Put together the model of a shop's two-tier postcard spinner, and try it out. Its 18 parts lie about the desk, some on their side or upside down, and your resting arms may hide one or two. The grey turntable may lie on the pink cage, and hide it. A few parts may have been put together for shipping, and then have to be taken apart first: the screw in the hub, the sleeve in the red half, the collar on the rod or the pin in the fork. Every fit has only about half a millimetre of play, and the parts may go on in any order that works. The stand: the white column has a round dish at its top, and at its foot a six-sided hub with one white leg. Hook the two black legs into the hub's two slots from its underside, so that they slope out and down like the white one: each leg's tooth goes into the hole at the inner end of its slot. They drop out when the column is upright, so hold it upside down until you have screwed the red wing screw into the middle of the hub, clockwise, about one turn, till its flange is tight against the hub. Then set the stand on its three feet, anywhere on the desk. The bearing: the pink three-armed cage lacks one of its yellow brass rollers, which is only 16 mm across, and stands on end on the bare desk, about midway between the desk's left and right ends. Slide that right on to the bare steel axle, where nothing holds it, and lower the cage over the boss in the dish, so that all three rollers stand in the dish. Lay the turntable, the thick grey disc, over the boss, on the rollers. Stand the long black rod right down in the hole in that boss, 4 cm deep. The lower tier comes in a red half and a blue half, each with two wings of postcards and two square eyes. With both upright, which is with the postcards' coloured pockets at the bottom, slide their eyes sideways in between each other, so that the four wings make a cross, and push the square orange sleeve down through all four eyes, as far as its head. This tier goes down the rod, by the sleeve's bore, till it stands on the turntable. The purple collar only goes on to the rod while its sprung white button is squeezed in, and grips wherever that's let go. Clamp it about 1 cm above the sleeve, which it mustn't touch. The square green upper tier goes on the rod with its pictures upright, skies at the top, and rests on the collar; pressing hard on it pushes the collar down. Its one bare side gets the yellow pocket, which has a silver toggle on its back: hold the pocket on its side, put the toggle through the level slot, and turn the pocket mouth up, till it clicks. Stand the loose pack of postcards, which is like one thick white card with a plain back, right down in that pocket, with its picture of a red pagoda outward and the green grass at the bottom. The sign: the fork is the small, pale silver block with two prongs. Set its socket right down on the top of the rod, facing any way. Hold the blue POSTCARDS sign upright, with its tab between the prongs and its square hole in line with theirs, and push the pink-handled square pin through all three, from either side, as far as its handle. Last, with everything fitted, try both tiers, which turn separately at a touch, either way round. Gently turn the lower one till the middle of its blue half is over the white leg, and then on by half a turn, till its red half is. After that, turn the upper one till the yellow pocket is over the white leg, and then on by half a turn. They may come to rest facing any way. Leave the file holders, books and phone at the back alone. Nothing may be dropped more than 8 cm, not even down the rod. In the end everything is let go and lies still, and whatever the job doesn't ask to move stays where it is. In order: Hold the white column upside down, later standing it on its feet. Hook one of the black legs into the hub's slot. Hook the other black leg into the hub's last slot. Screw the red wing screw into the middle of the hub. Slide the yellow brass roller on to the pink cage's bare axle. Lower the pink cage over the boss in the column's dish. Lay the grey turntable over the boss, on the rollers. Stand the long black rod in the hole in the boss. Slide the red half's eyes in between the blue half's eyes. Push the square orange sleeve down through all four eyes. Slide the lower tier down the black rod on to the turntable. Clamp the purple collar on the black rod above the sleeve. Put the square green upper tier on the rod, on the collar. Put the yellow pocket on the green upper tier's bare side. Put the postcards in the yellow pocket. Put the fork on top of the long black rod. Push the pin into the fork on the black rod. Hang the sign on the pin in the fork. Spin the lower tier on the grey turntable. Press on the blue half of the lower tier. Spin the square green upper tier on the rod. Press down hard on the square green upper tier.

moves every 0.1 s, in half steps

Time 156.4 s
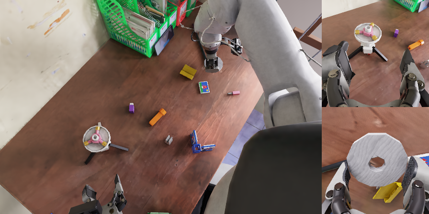C569 R560713383527596499493501400085e543583343 L460665256474525593595490530073e473606130

R315482489505470504490e447490467
R296474473505464504490e442488458
R279468446504462502490e437488452
R272460419504462502490e436490445
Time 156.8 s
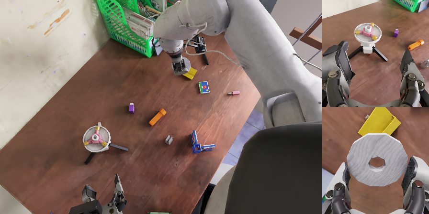C569 R520707376525596508517504402085e532581335 L460665256474525593595490530073e473606130

R273452391503460505490e437490440
R284444363502460503490e440490433
R304440338499462503490e443494430
R328438319498462501490e448496426
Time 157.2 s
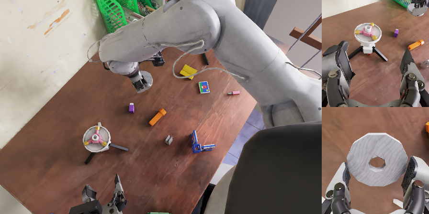C569 R480695349522596516542506410085e521579322 L460665256474525593595490530073e473606130

R358438310498464501490e453496428
R385438305496468500490e460498428
R414440311494470499490e467500431
R438444327494474499490e473500437
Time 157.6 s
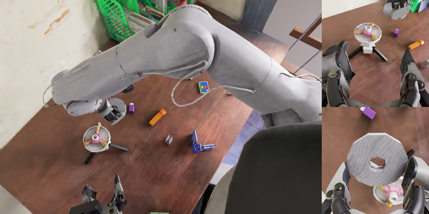C569 R459682313519596519561504421085e513578308 L460665256474525593595490530073e473606130

R461452348495478496490e478502445
R476462374495482496490e483504454
R487474407496488498490e489502467
R494484445497494499490e496500482
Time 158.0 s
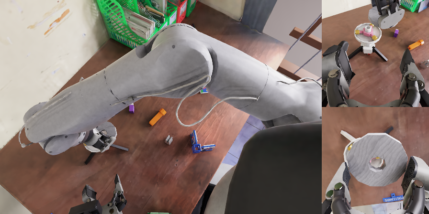C569 R455674291519596519570500428085e510578300 L460665256474525593595490530073e473606130

R497494476e499500494
R499500494
hold
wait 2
R494506499500494500490e497508502
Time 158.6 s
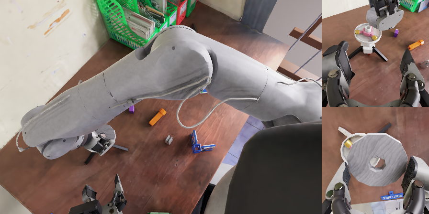C569 R454674289518596519571500429084e510579299 L460665256474525593595489530073e473606130

R478520499498482501490e490528504
R463536501496470500490e483554503
R456552508497466499490e482572504
R460558515499470498490e485576502
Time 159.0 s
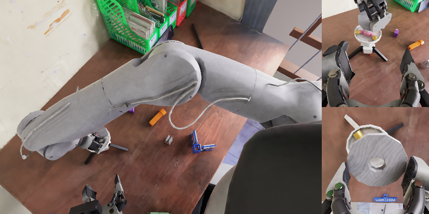C569 R446681292513597522584501446084e507588300 L460665256474525593595489530073e473606130

R474554516499476498490e489568502
R488538512499484498490e495544503
R498520504496494498490e498520501
R498506501
